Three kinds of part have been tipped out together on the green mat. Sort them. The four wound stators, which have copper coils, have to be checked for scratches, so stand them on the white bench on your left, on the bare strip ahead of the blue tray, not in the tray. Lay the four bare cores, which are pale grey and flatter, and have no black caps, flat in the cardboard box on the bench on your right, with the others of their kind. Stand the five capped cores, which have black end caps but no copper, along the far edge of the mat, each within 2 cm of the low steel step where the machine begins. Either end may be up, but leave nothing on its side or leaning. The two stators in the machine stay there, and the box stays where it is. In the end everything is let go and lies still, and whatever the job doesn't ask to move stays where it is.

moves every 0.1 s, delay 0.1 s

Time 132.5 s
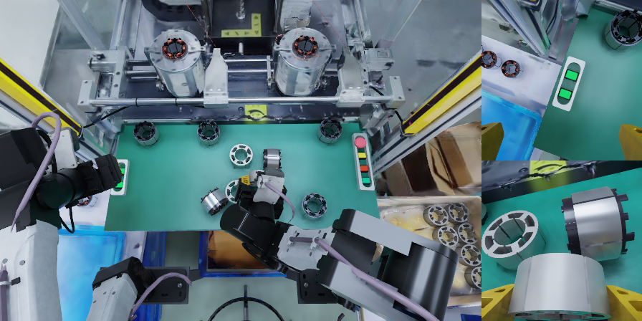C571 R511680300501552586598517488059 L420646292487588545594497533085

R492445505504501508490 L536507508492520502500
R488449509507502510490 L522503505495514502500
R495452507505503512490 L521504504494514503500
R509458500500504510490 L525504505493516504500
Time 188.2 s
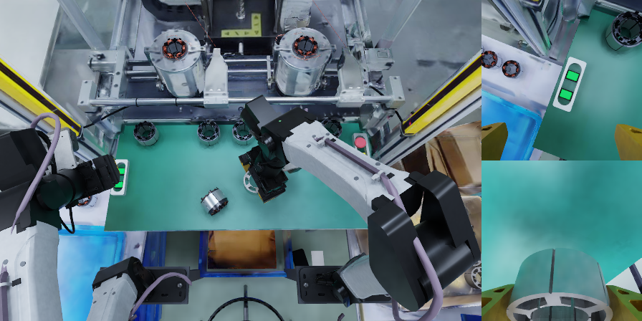C571 R510671292476596486544498410060 L418646291485587546593497536079

R543490491502501501490
R543490491503501502490
R542492491504501502490
R542493491504500502490
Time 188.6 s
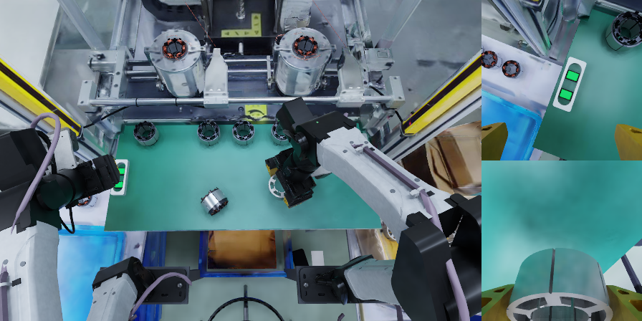C571 R525670289476596486539496408060 L418646291485587546593497536079

R542494491504500502490
R543495491505500501490
R543496491505500501490
R543497491505499501490
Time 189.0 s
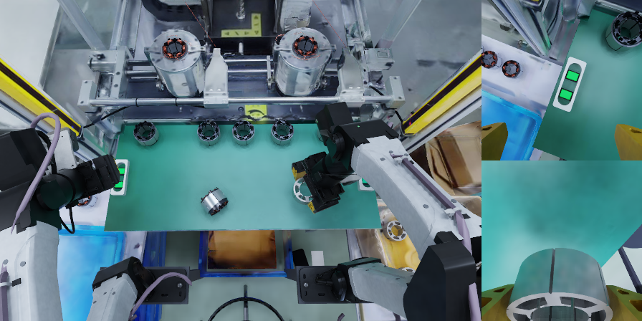C571 R537669287475596487535497406060 L418646291485587546593497536079

R543499491504499500490
R542500490504498500490
R542500489504498500490
R542501488505498500490
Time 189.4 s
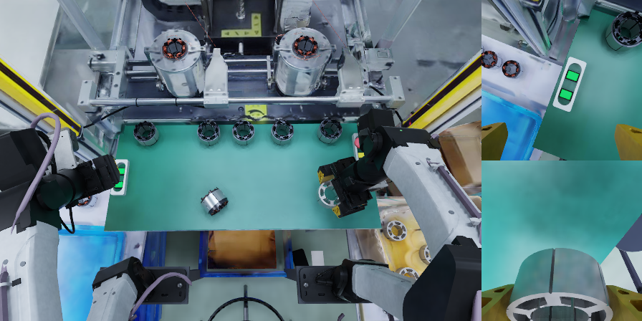C571 R553670285473596489529497404060 L418646291485587546593497536079

R542502488505498499490
R541503488504498499490
R541505488503497499490
R540507487502497499490
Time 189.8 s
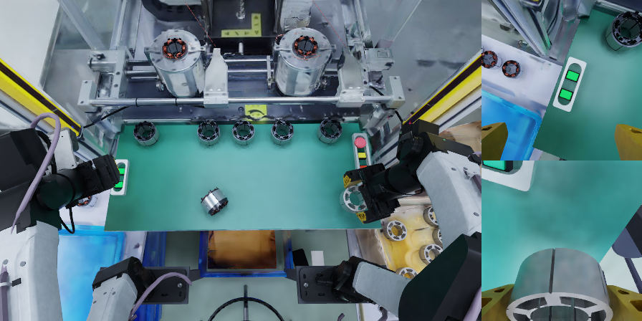C571 R567671282473596493525500403060 L418646291485587546593497536079

R541509487501497499490
R541509490502498499490
R543509492502498498490
R545508494504498497490
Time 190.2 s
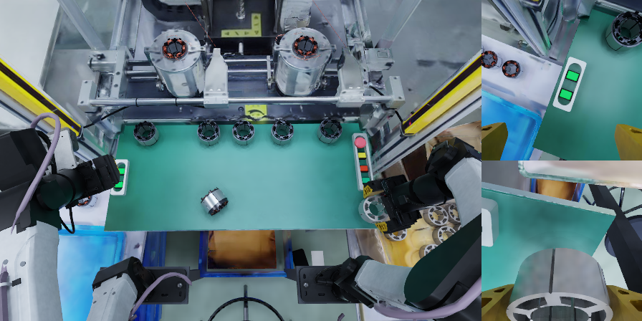C571 R579676277470595491522498402060 L418646291485587546593497536079

R546508495504498497490
R545508493503499497490
R544510492503499497490
R544512492503499497490
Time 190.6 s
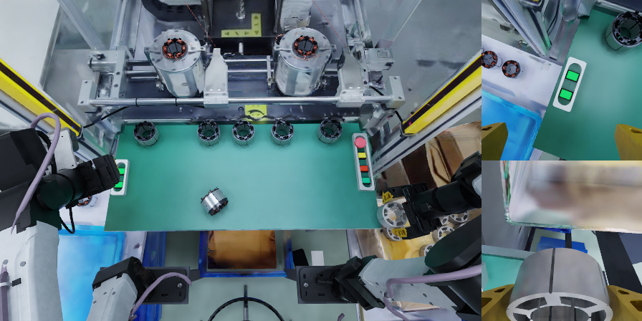C571 R591680274470595493519499402060 L418646291485587546593497536079

R543514491502500497490
R542515490502500497490
R540516488501500497490
R539517487501500497490
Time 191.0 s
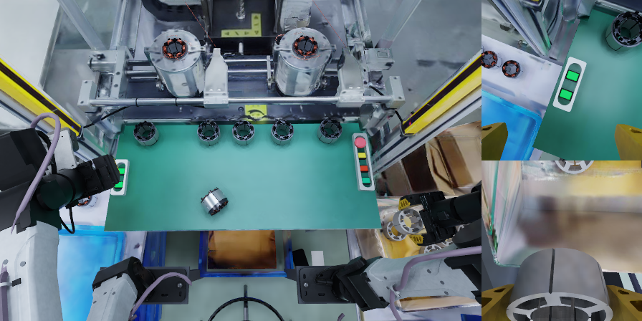C571 R602686272470595495516500401060 L418646291485587546593497536079

R537520486501501497490
R535522484501502497490
R527526482501502497490
R521528480500502497490
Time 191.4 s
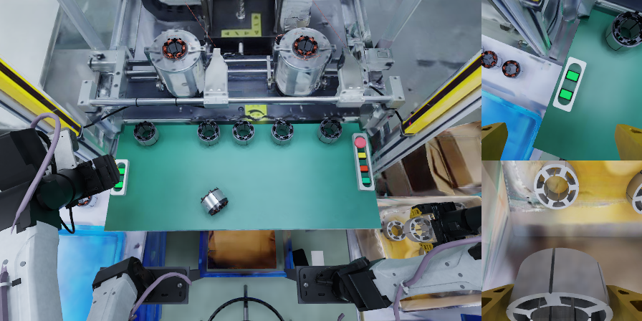C571 R612695268471596496512500401060 L418646291485587546593497536079

R506528478500502498490
R493528476499503499490
R479527475499503501490
R470526475498503502490
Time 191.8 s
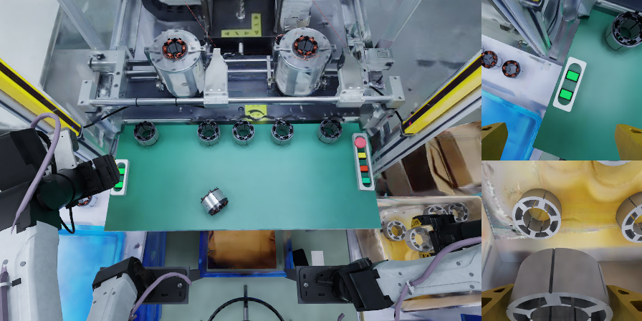C571 R615705262474597498508501400060 L418646291485587546593497536079

R467524477498503502490
R466522479498502502490
R466522480498502502490
R468523482499503502490
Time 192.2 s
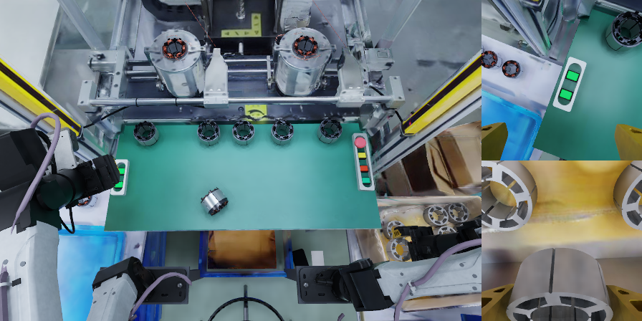C571 R605714256474597498505500400060 L418646291485587546593497536079

R477515486499502502490
R485516490
R494518494
R496520494
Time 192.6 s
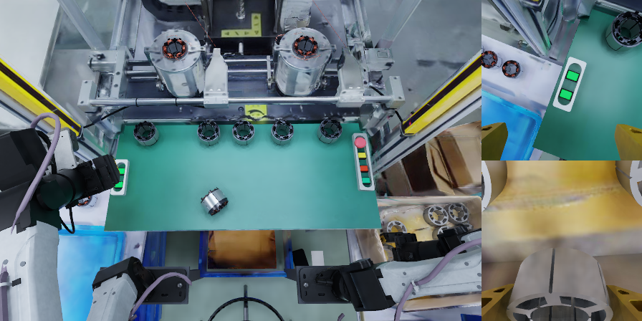C571 R599721254473596498503499400060 L418646291485587546593497536079

R495514494
R497510495
R500508496
R501508496
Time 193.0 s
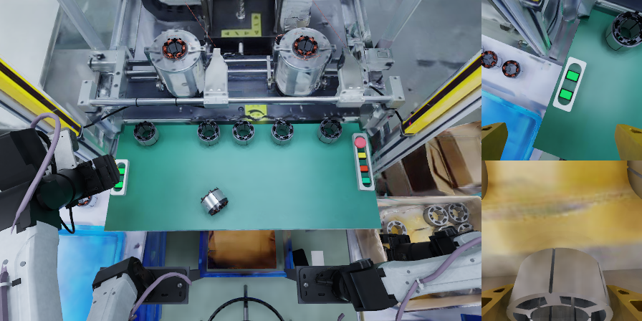C571 R598727253473596498503499400060 L418646291485587546593497536079

R501508497
R501508497
R501508497
R501508496
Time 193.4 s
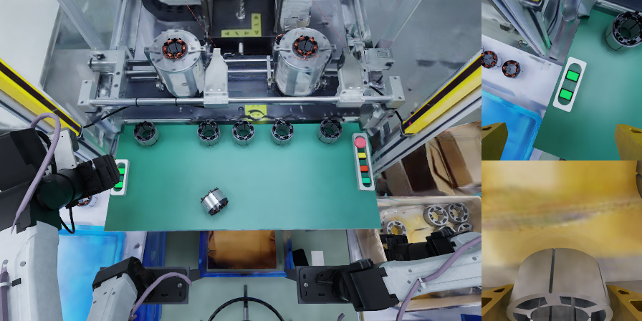C571 R598730253473596498503499400060 L418646291485587546593497536079

R501506497
R500503497
R501500497
R501499497
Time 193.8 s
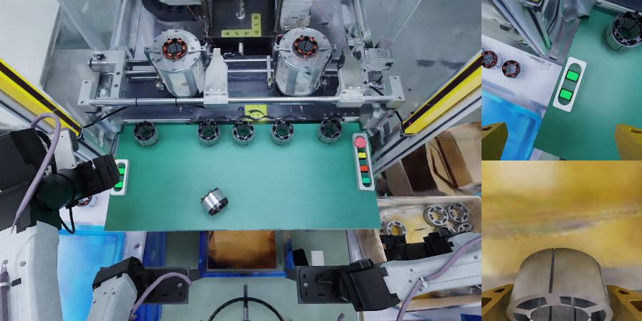C571 R598731253472596498503499400060 L418646291485587546593497536079

R501499497
R501499497
R501499497
R500499498
hold
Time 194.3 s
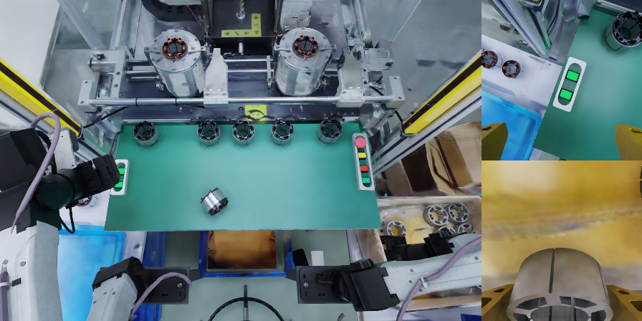C571 R598731252473596498503499400060 L418646291485587546593497536079

hold
hold
R500499499500500500526
R500499499500500500526
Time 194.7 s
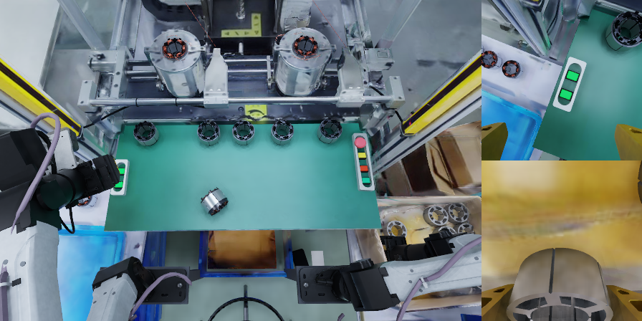C571 R598731252473596498503499400062 L418646291485587546593497536079

R500499500500500500522
hold
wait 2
R507488502500500497500 L513505499493499495500
R514476503501500495500 L527509498486498491500
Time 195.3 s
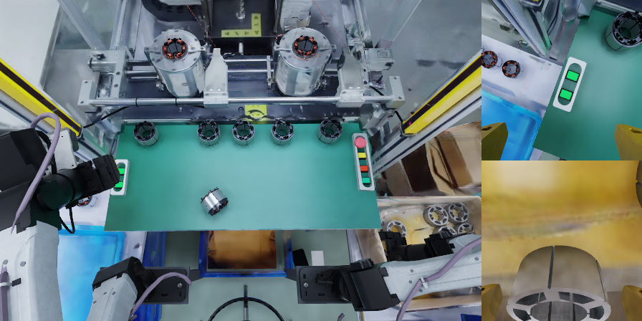C571 R598731252472596498503499400085 L419646291485588545593497536079

R518464505501500494500 L532509500484497489500
R518459505501499494500 L529507502486495490500
R514461505501498495500 L524506501488493491500
R511462508501494493500 L524505501489493492500
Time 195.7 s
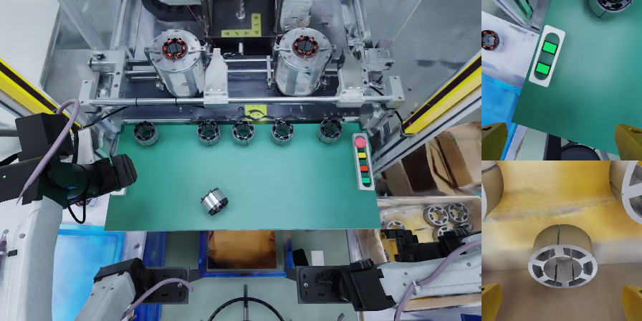C571 R602718253476597498503499400085 L430649290497596527592492538079

R509461512501490491500 L526506501489494491500
R508460514501488490500 L528506501489494491500
R506459516502485489500 L530506501488494490500
R505460516502484489500 L533506501487494488500
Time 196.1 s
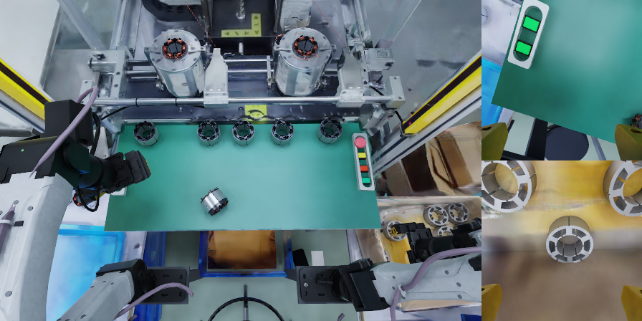C571 R604706256484599498511500401085 L436651289503599516590491542079

R503465515501485491500 L530505501489495489500
R504466516502485490500 L533505501488494488500
R505465518503484489500 L536505499487494487500
R508469517503486489500 L531504500489495489500
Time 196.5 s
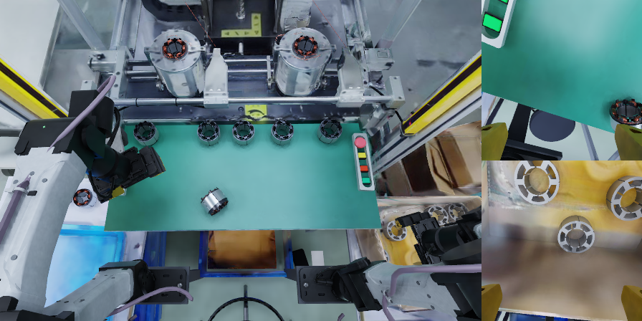C571 R605694260494600498526500403085 L445653290512599503587488548079

R509468518504485488500 L532504499488494488500
R510464520505484488500 L535504499487494488500
R511468519505487489500 L531504499489495489500
R514464522506486487500 L532504498488495489500
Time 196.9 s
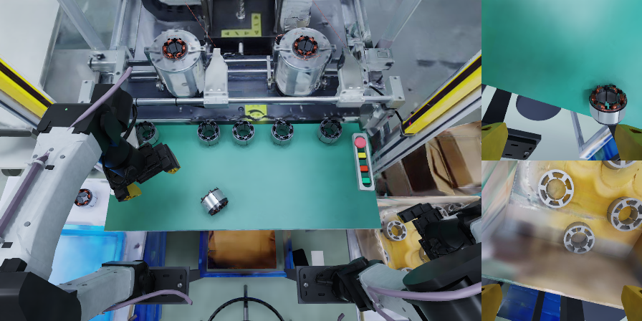C571 R605683264505600502541500409085 L454655290523597491583485554079

R512462523507484487500 L534503498488495488500
R510467520506487489500 L529503499489496490500
R511463523507486489500 L531503498488495489500
R508461525508484489500 L533503498488494489500
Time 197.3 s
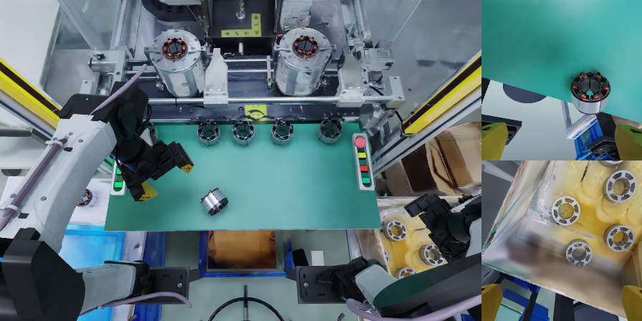C571 R607675267514599508551500414085 L461656290531594484580483558079

R508466523508486490500 L529502497489496490500
R509465523508487490500 L528503497490496491500
R505467522508487492500 L526504498491496491500
R505466524509486492500 L526505497491496492500
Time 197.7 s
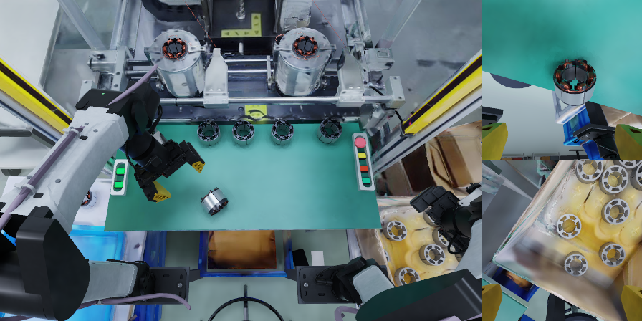C571 R609666271521597514560498420085 L468657289540589477576482563079

R504472521508489493500 L520504498492497493500
R503476519507490495500 L516506497494498495500
R502478518506491496500 L513508497496499497500
R503477518507491496500 L512510496497500498500
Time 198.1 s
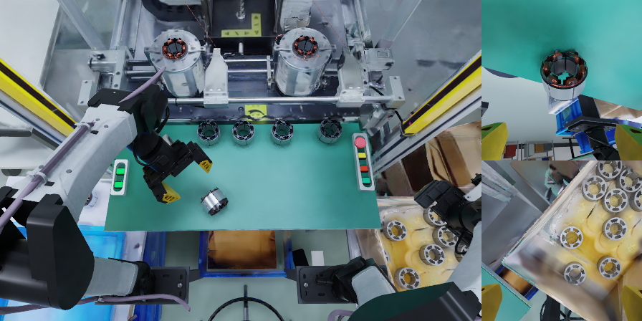C571 R609660274525595520568498426085 L472658290545586475573481566079

R503477518507492495500 L510511492495500498500
R501479516507493496500 L508512490494500498500
R501480516506493496500 L508512489494500499500
R502479516506493496500 L508512489494500499500
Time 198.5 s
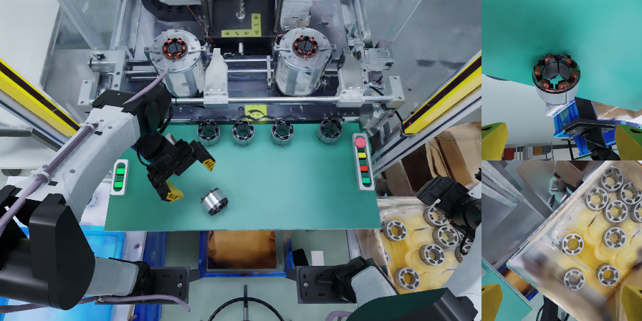C571 R610657276527593524571498430085 L474659290545586476573480566079

R502479516506493496500 L508512488494500499500
R502482514506494497500 L506511489494500499500
R501485513505495498500 L506509490494500499500
R501487512505496498500 L506508490494500499500
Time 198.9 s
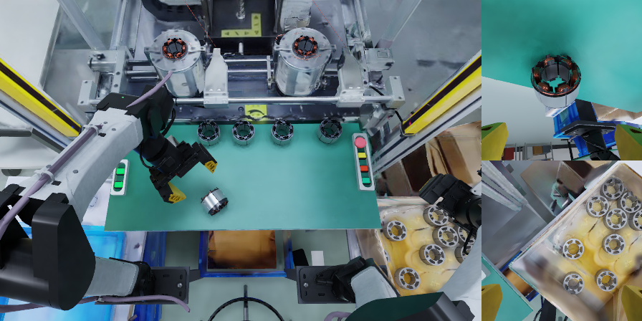C571 R610655278528592527573498432085 L474660290545586476572480566079

R501487512505497498500 L505508490495500499500
R501487511505497498500 L505508490495501499500
R501487511504497498500 L505508490495501499500
R501490509504498499500 L504505493496500499500
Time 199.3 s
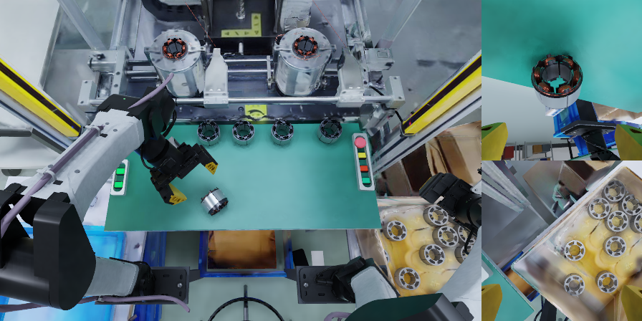C571 R610653279528591529574499433085 L475662289546585474573482566079

R501494506 L503503496497500499500
R500498503 L502501498
R500499502
R501499501
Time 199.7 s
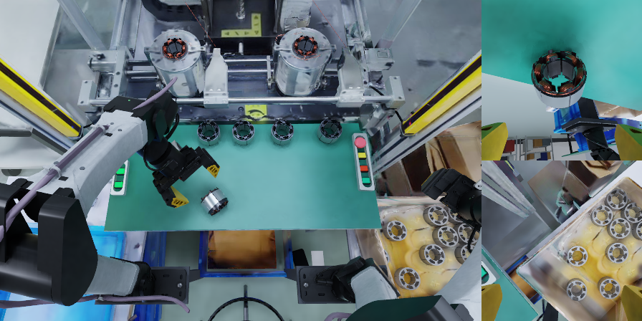C571 R610652280528591532575500434085 L476662288546584472572482567079

R501500500
hold
hold
hold
L504510497500500500512
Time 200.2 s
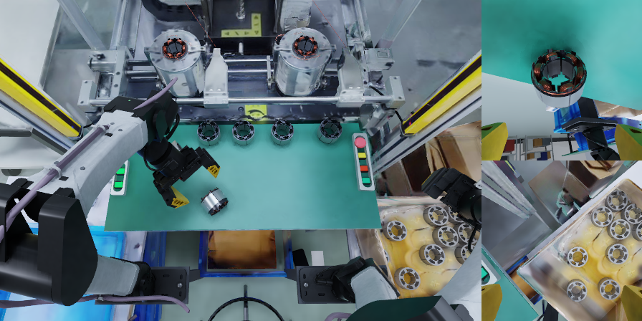C571 R610652281528591532575500434085 L476662287546584472572482567079

L508520495500499500512
L510525491499499501506
L510525490
L506516493
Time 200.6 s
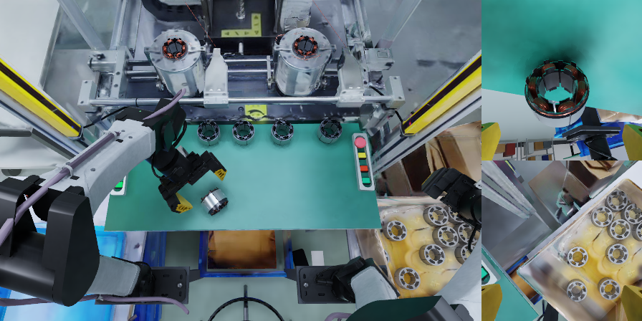C571 R610652281528591532575500434085 L479670286546585473573481566090

L505514495
L505513497
L506514496
L504510495
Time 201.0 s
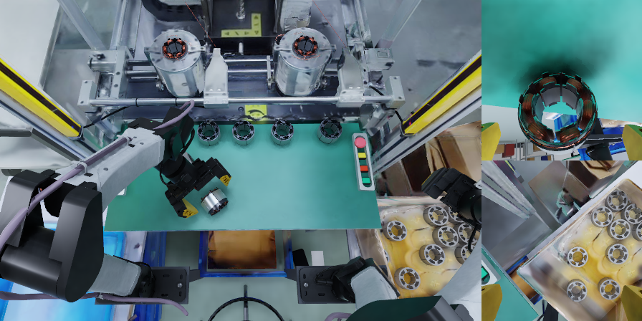C571 R610652281528591532575500434085 L481675285546585473573482566090

L503508497
L503507498
L503508498
L503508498
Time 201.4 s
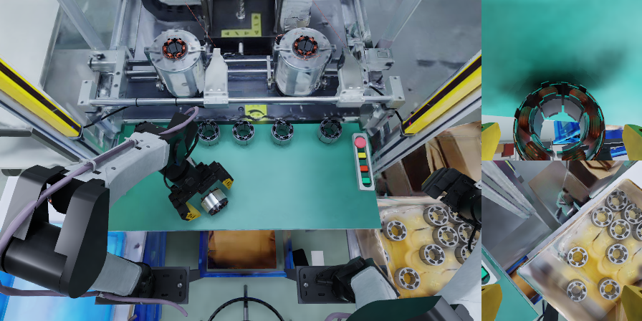C571 R610652281528591532575500434085 L482678284546585473572482567090

L503508498
L502506498
L501503498
hold
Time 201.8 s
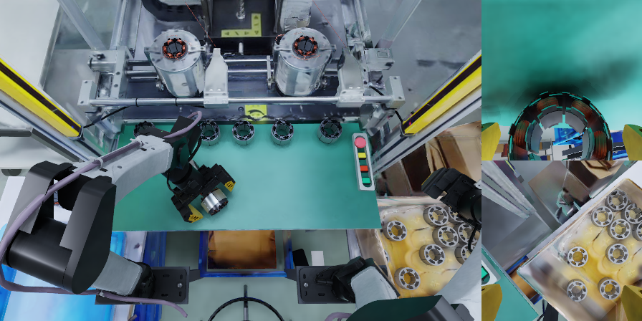C571 R610652281528591532575500434085 L483680283546584472572483567090

hold
hold
L500500501500500499460
L500500501500500499460
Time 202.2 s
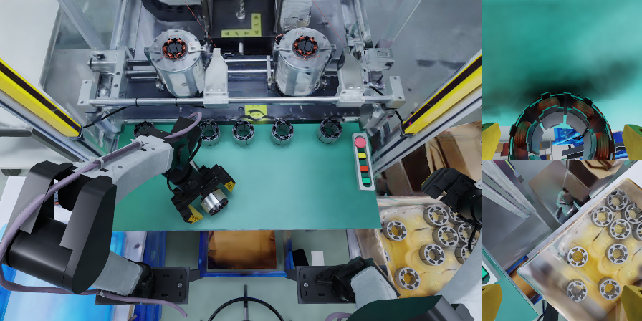C571 R610652281528591532575500434085 L483680283546584472572483567071

L500500501500500500460
L499500500500500500460
L499500500500500500460
L499500500500500500460
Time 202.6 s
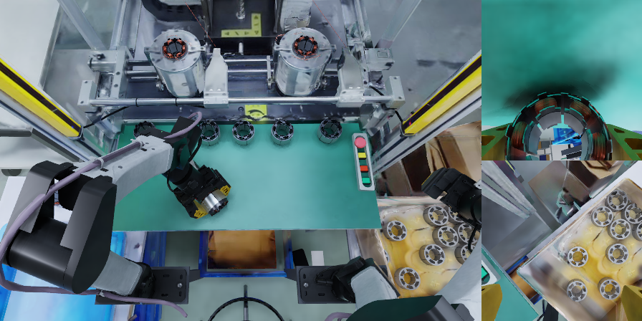C571 R610652281528591532575500434085 L483680283546584472572482567059

L501487504502500500490
L502474508504500499490
L502460508506500500490
L504448513510501500490
L506452518517503504490
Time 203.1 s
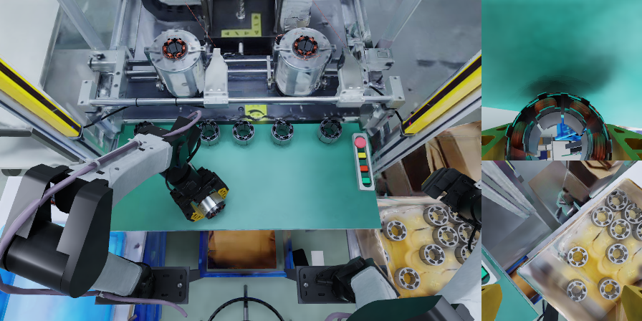C571 R610652281528591532575500434085 L482676280543585469573488568059

L506464518522504508490
L503477515524504512490
L500482515524503515490
L498486516525502516490
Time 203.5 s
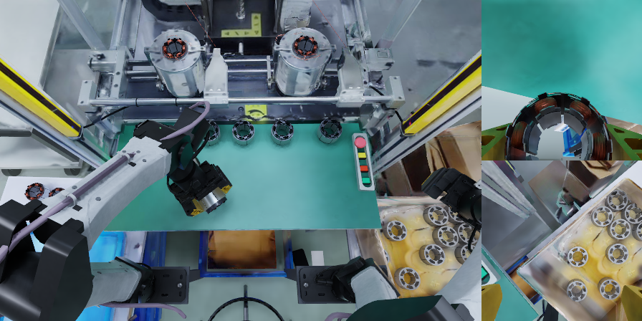C571 R610652281528591532575500434085 L483668283531593483579484559059

L496488515525501516490
L494489516526501516490
L491491514526500517490
L491491515527500517490
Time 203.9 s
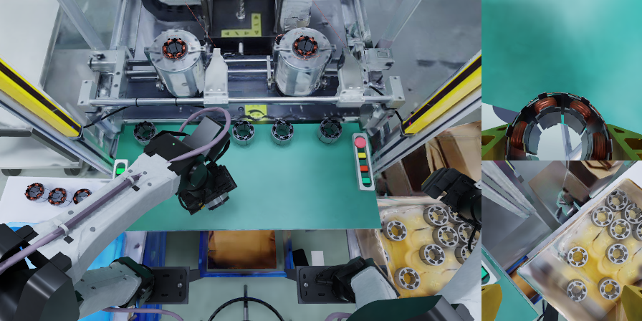C571 R610652281528591532575500434085 L484668284516599501585486550059

L490490516528499517490
L490488517529499516490
L489486518530498516490
L489485519531498516490
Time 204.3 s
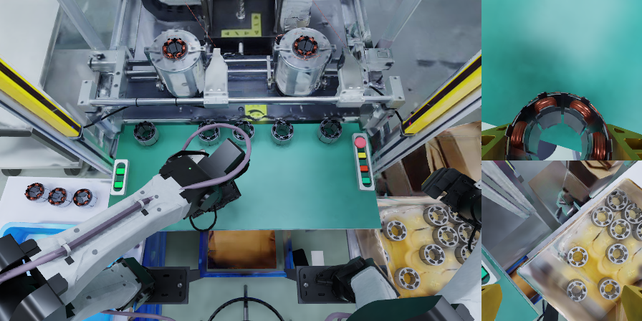C571 R610652281528591532575500434085 L483670285502598519589490544059

L490484520532498515490
L490483521532498514490
L489482521533498514490
L489481521534498514490
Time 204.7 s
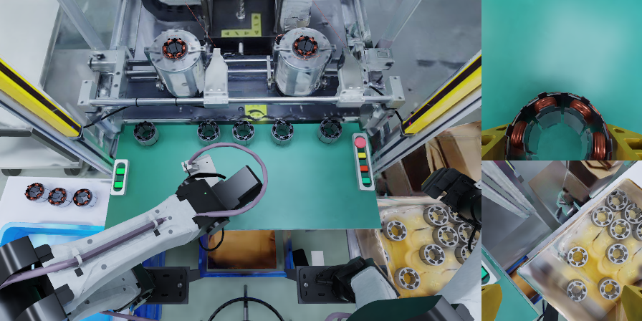C571 R610652281528591532575500434085 L481671286488590543592494538059

L489481521534497514490
L489482520534497514490
L490482520535497514490
L491484519535498513490
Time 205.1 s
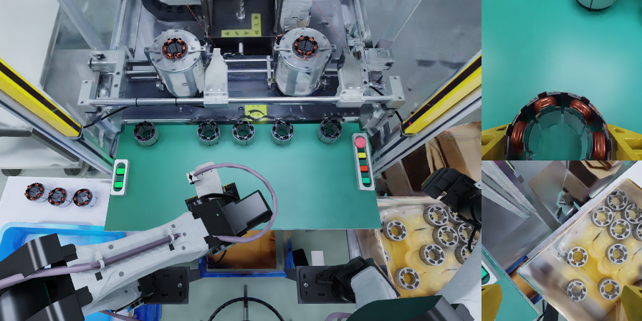C571 R610652281528591532575500434085 L480672288480577560593497535059

L492485519536498513490
L492491517530498510490
L493494515523498506490
L495494513518498504490
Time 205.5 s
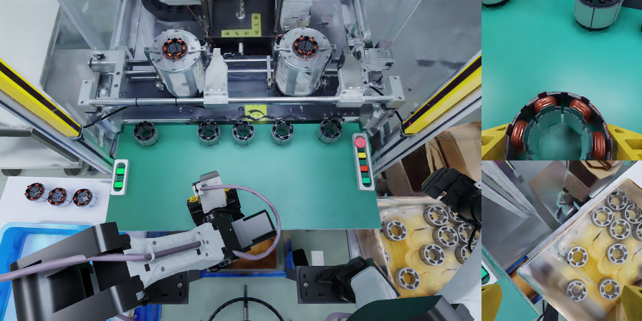C571 R610652281528591532575500434085 L479678290473560575594499535059

L497489511515498503490
L498487510514499503490
L499486509513499502490
L499487509513499502490
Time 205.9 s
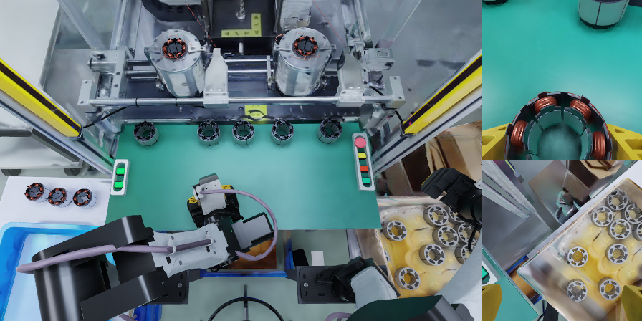C571 R610652281528591532575500434085 L478680291472558576594499535059

L499489509512500502490
L499491508511500502490
L498493507509500503490
L498496506508500503490
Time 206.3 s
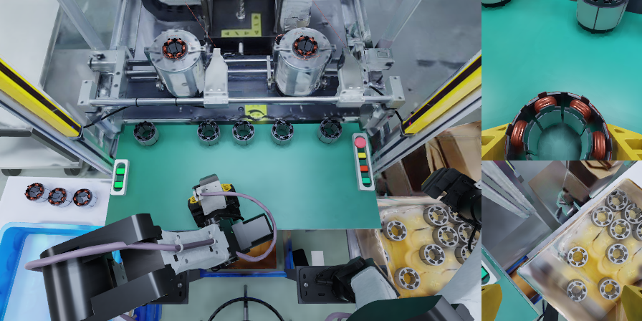C571 R610652281528591532575500434085 L478681292472554579593497536059

L498499504507500503490
L498499503505500503490
L497498502503500502490
L497498501
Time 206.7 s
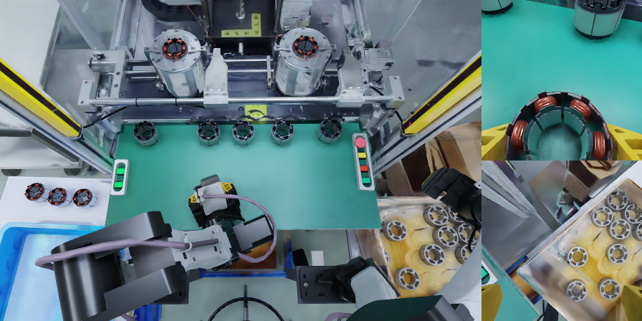C571 R610652281528591532575500434085 L478681293471551581594496535059

L497498501
L497499501
L498498501
L497498501
L497499501
L497499501
L498499501501499502527
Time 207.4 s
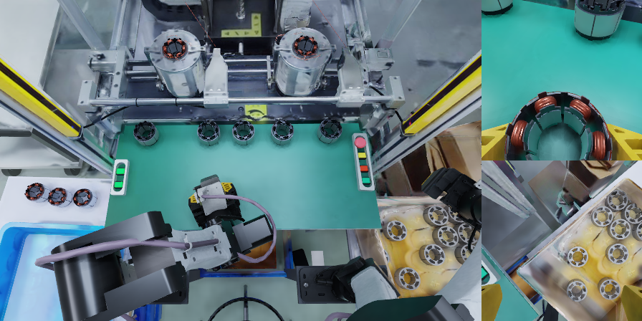C571 R610652281528591532575500434085 L478681293472550582594496535059

L498499501501499502527
L499498501501500501522
L501495502
L501495502
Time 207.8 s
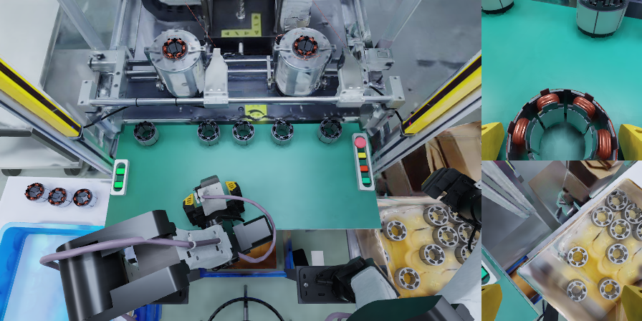C571 R610652281528591532575500434085 L478682293471550581594498535085

L501495501
L508485496503500497500
L515476490504500493500
L521468486504500491500
L523465484504499489500
L518464485498500489500
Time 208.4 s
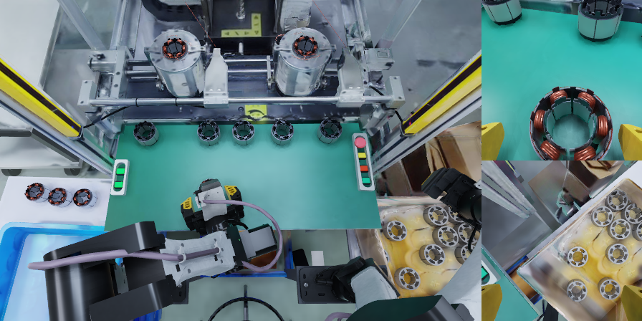C571 R610652281528591532575500434085 L478674288469549581594503533085

L516465486492501487500
L514471491485502486500
L513479493479504487500
L509487495475507491500
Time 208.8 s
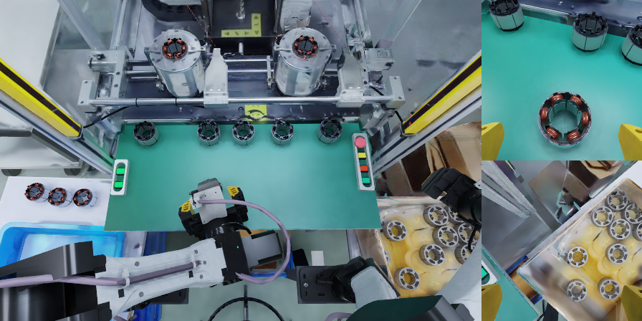C571 R610652281528591532575500434085 L480664285475557579594495533085

L505489496473509494500
L506491495473511495500
L508491495473512495500
L509492495473512494500
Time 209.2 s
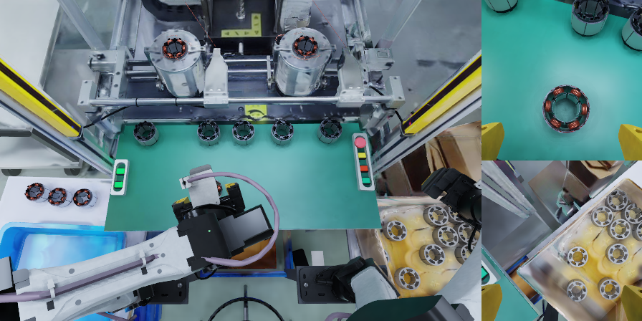C571 R610652281528591532575500434085 L479659285482575564595496531085

L510491496473513493500
L511497497480511493500
L513502498487510494500
L511506498491508495500
